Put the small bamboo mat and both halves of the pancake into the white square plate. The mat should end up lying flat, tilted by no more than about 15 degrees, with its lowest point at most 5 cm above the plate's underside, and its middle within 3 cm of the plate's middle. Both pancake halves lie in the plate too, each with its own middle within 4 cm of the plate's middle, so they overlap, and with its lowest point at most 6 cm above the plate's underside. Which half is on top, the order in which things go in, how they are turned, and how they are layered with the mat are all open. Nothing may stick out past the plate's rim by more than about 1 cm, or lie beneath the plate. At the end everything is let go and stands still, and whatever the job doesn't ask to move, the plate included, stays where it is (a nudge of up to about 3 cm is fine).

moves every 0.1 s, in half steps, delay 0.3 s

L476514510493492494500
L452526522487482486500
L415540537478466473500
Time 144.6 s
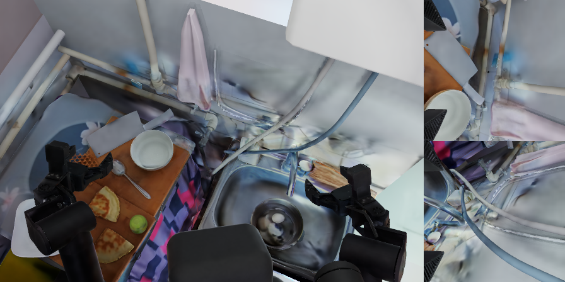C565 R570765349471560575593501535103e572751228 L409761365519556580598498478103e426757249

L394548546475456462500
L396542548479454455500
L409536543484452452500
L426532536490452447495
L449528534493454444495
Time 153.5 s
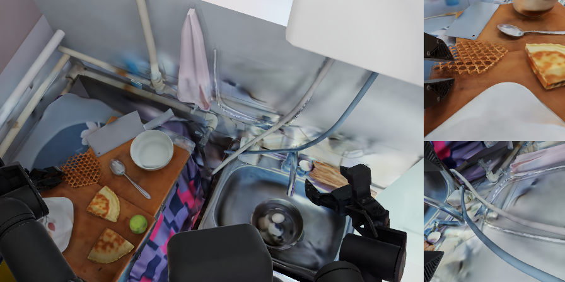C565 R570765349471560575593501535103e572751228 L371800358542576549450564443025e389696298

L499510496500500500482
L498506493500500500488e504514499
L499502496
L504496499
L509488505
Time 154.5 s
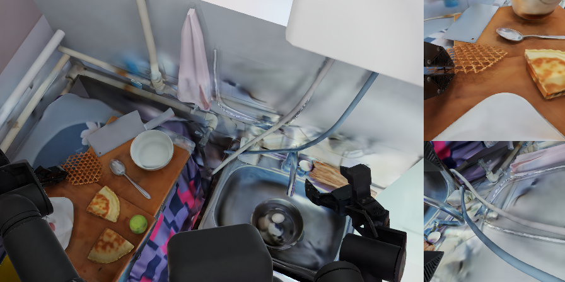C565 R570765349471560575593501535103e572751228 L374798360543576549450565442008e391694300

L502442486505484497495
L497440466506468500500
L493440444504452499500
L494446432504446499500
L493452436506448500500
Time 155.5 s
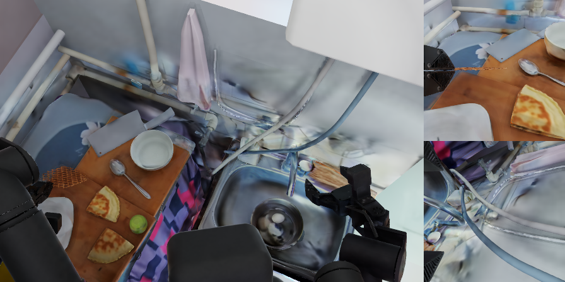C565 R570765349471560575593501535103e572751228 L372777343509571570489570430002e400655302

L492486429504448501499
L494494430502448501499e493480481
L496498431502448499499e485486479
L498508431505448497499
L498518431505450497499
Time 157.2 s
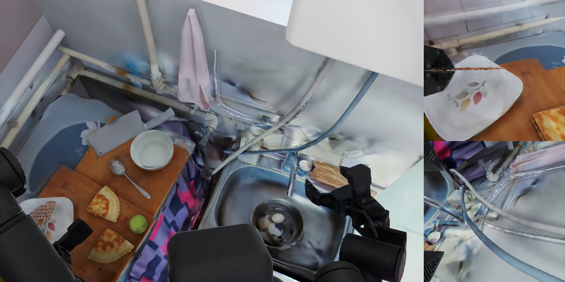C565 R570765349471560575593501535103e572751228 L368778308446566552548575454002e396655299

L519554476
L513548483
L508542486
L503522490498500499508
L499506496498500499507
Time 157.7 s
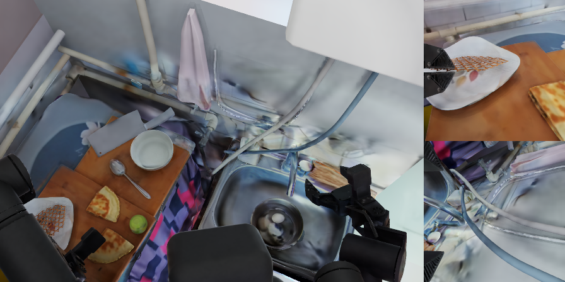C565 R570765349471560575593501535103e572751228 L373789304446566552548575454005e394668301

L509490490500500500516
L517480482499500502513
L542474483485516496537
L560470494474530491531
L565470505472538490536
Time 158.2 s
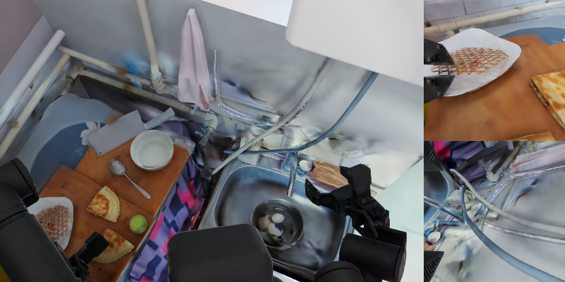C565 R570765349471560575593501535103e572751228 L374792302446567551549575454014e393672302

L566480510470542490522
L564488509467542491523
L561490513467542491515e554426494
L563496513470542490518e536430481
L564496518472540488513
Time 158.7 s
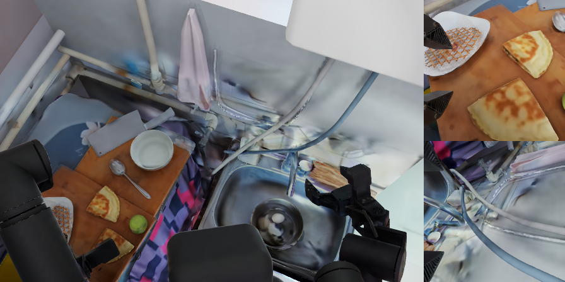C565 R570765349471560575593501535103e572751228 L391789299467584544538554425064e406657306

L565502514470542490516
L562506517470544490511e523464485
L564520516470542490514e499484489
L565528520472536488510
L548534513482526491508
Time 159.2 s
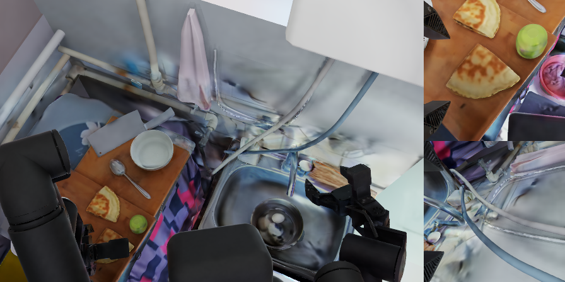C565 R570765349471560575593501535103e572751228 L408790298490597522509523403089e418645305

L525538507491516495500e484534514
L511524497494506498500e478524506
L508510500
L500502500
L498500499
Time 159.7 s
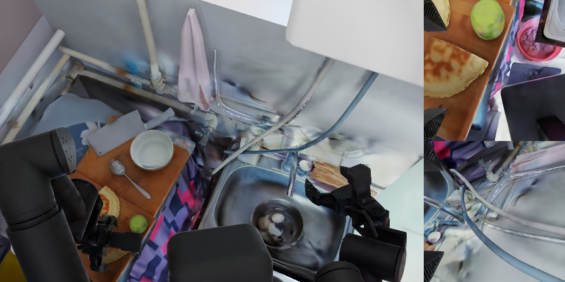C565 R570765349471560575593501535103e572751228 L419796301500600506486506401102e418646306

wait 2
L500518500
L502534501
L507548498
L505552495
L504542495
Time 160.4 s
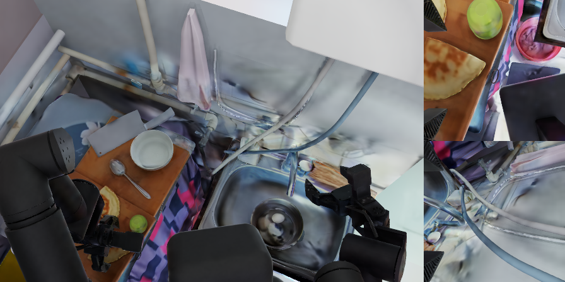C565 R570765349471560575593501535103e572751228 L419800301500600506486505401102e416649307

L504528495
L502508499498500499490
L502496499498500499490
L501488502500500500473
L502486501500500500478
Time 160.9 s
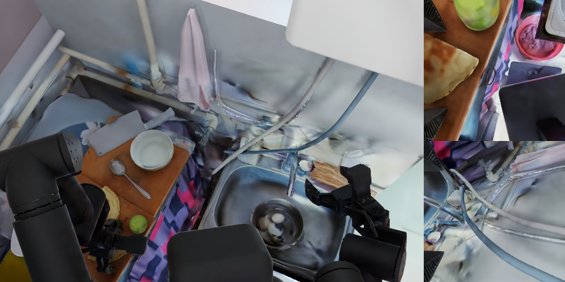C565 R570765349471560575593501535103e572751228 L420809301500600505486505401102e416659311

L501488502502500499484
L502492507502500499491
L488470505500500500492
L478448504500502500492
L438438520502506501492
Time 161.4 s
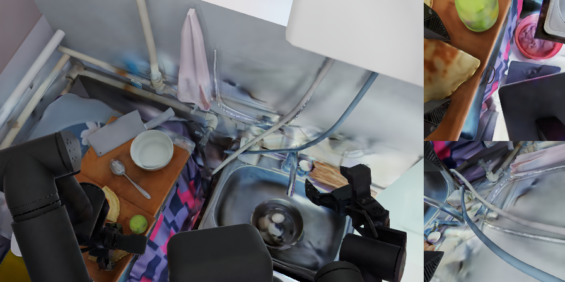C565 R570765349471560575593501535103e572751228 L420806301501600505486505401082e415656310

L405438530502510501490e447436438
L375454540503508503490e434458438
L376470543506508500490
L372488537504510501490
L371500533501508502490
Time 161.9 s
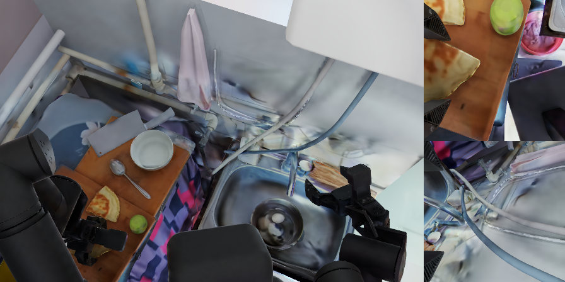C565 R570765349471560575593501535103e572751228 L410796302501600502480503402082e411645303

L382514530501508502490
L392526522500508500490
L431532510
L460532503499502502490
L492520498
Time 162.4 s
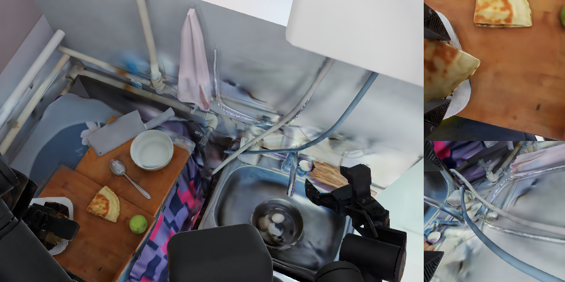C565 R570765349471560575593501535103e572751228 L378794312502600505469505405082e397648295

L500508500
hold
hold
hold
L502500501501500498514
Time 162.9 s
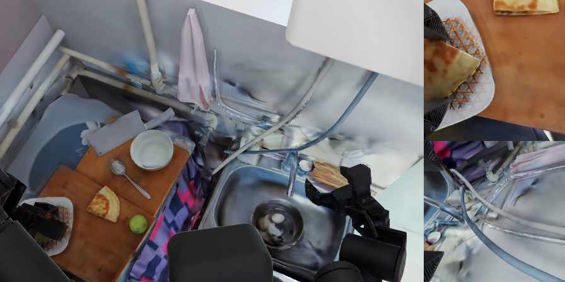C565 R570765349471560575593501535103e572751228 L370798313501600504467504406082e392655295

L502500501501500498512
L500500500500500500509
hold
hold
hold
hold
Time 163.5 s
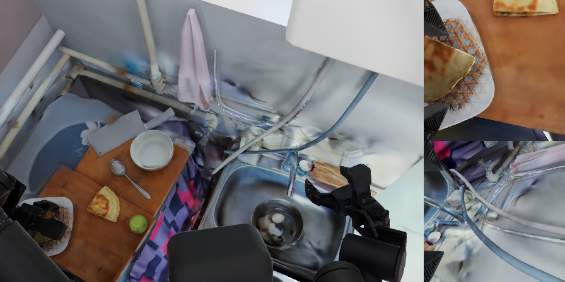C565 R570765349471560575593501535103e572751228 L370799313502600505467505406093e392655294

L501492498500500500509
L501484498500500500509
L533470517498504501508
L564464532495508503500
L592472550498512501500
L600482552495514503500
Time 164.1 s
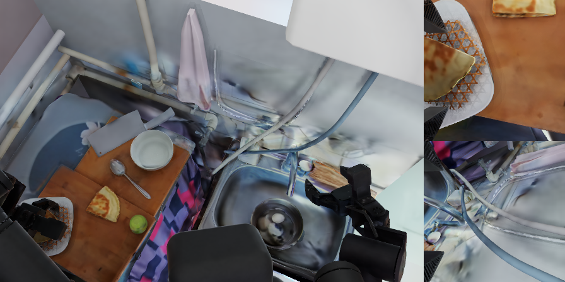C565 R570765349471560575593501535103e572751228 L371797313502600504467504406101e393653295

L606494552493516502500
L606500552495516503500
L601512547493516502500
L600520544493516502500
L568526533498510501500
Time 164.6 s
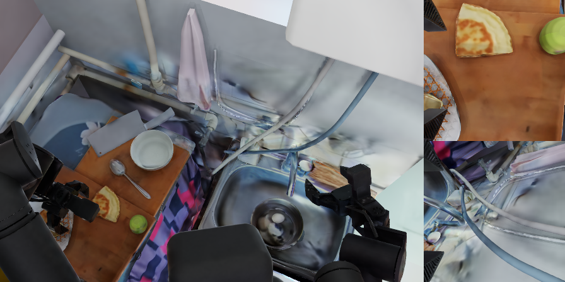C565 R570765349471560575593501535103e572751228 L394792325500600499458499409103e407648302

L541528517498506501500
L511518505
L506506502
L498500501
hold
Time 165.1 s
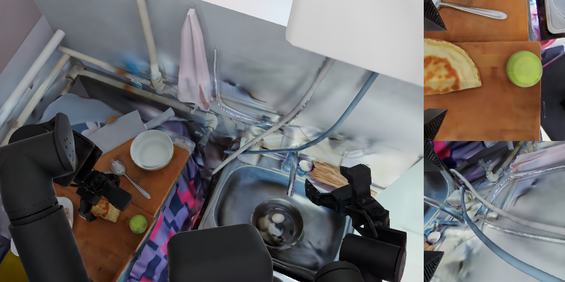C565 R570765349471560575593501535103e572751228 L411797333498600496451495413103e417651309

hold
L500518500
L502536499
L505550497
L503554497
L501542496
L501530496
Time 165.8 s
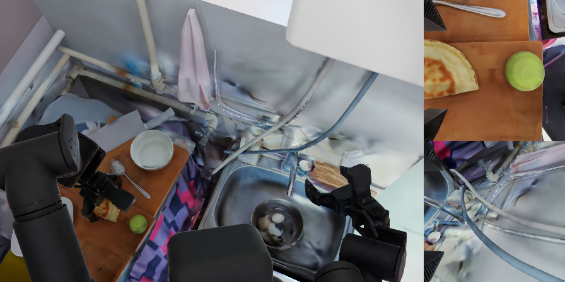C565 R570765349471560575593501535103e572751228 L412801333497600496450495413103e418655310

L500510500500500500490e512510508
L500496500500500500490e513496504
L498484499499502502466
L498480501500500500471
L498484501500500500479
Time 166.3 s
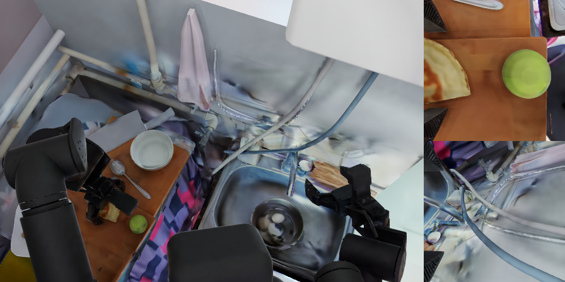C565 R570765349471560575593501535103e572751228 L413809332498600496451495413101e418662313

L495490496499500502491
L486470490499500502492
L481448493500500500492
L447434481500498500492
L417432471
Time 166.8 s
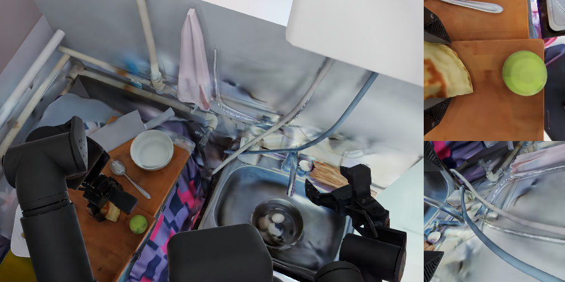C565 R570765349471560575593501535103e572751228 L413806333498600496450495414076e420659313

L395450459
L391466458
L389486451e428494459
L386496454e428506461
L398512455
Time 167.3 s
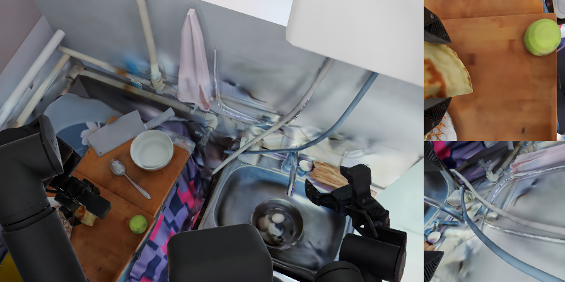C565 R570765349471560575593501535103e572751228 L396792325497600495449494414076e412649305

L406524458
L440530469
L468530481
L491518493
L499508498
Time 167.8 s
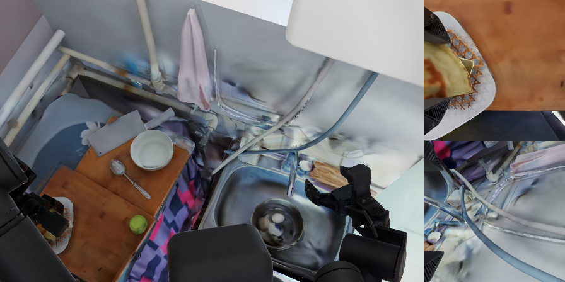C565 R570765349471560575593501535103e572751228 L371793314497600496450495414075e398651298

hold
hold
hold
L500500500502500501519
L500500500500500500519
L501500498500500500515
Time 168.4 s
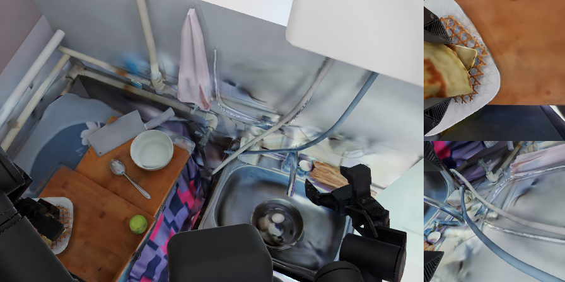C565 R570765349471560575593501535103e572751228 L369796313497600495450494413075e395655298

L498500501500500500506
hold
hold
hold
hold
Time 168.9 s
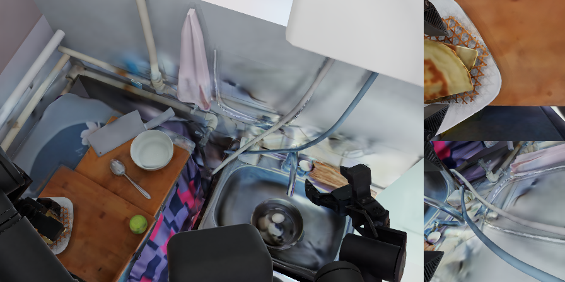C565 R570765349471560575593501535103e572751228 L369796313497600496450495413094e395654298

L501492498500500500509
L501484498500500500509
L500456500500500500507
L497432503
L492418514
L491416518
L491436518
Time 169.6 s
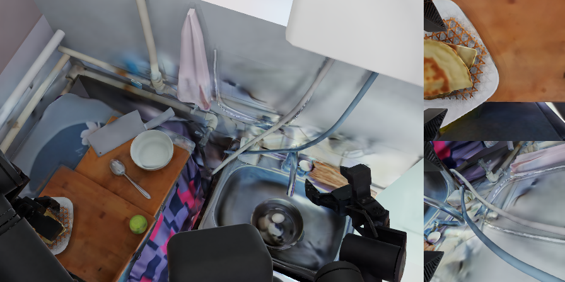C565 R570765349471560575593501535103e572751228 L369791312498600495450494413102e396651296

L491456516
L493478509
L494490507
L498496501
hold
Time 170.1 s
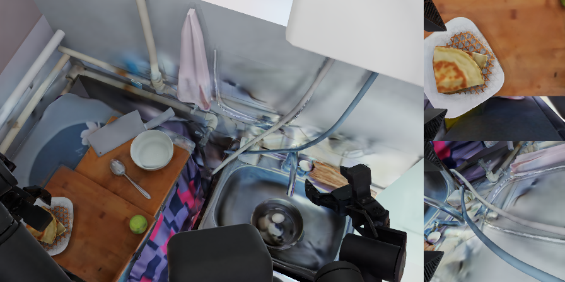C565 R570765349471560575593501535103e572751228 L368777315498600495450495413102e399642292

hold
hold
hold
hold
hold
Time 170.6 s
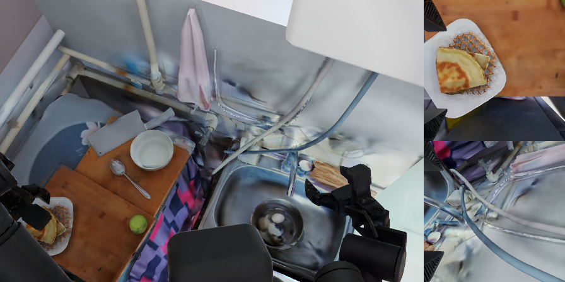C565 R570765349471560575593501535103e572751228 L368776315498600495450495413102e400641292

hold
hold
hold
hold
hold
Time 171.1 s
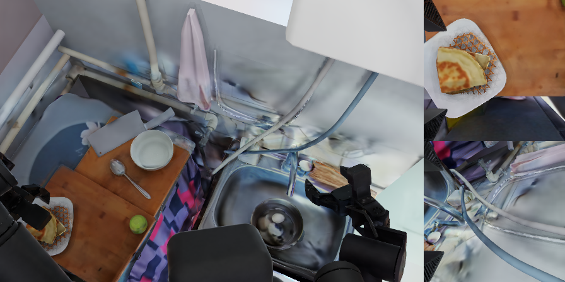C565 R570765349471560575593501535103e572751228 L368776315498600495450495413102e400641292

hold
hold
hold
hold
hold
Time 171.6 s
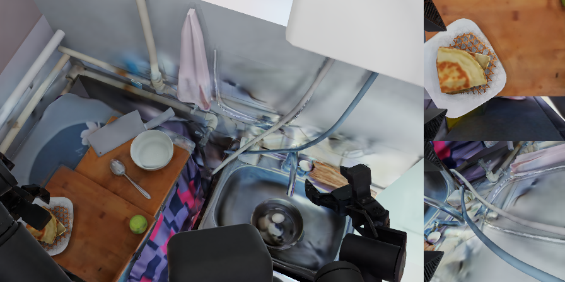C565 R570765349471560575593501535103e572751228 L368776315498600495450495413102e400641292

done
